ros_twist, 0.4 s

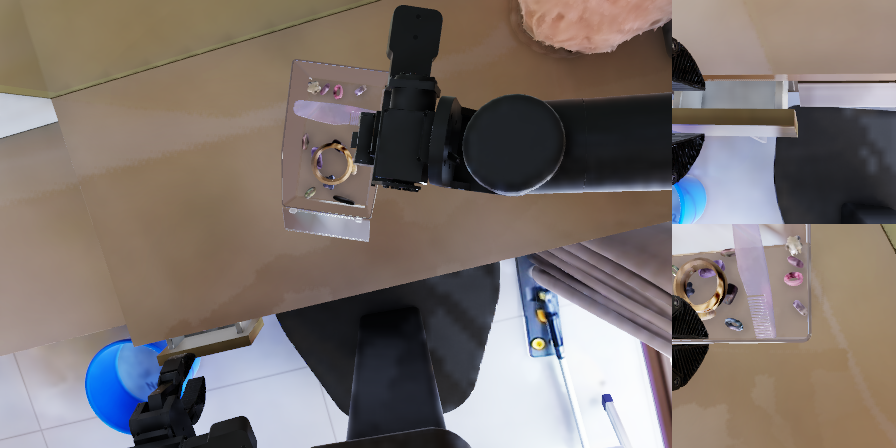R 276 -60 89, -6 11 -99, -34 -94 -8, 3. L 11 282 44, 21 1 -98, -98 -5 -21, 33. Camera 294 -64 855, -13 10 -99, -21 -98 -8

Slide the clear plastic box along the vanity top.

right_twist: {linear: {x: 0.001, y: 0.001, z: 0.002}, angular: {x: 0.00, y: 0.01, z: -0.02}}
right_gripper: {position: 0.000}
left_twist: {linear: {x: 0.000, y: 0.000, z: 0.000}, angular: {x: 0.00, y: 0.00, z: 0.00}}
left_gripper: {position: 0.033}
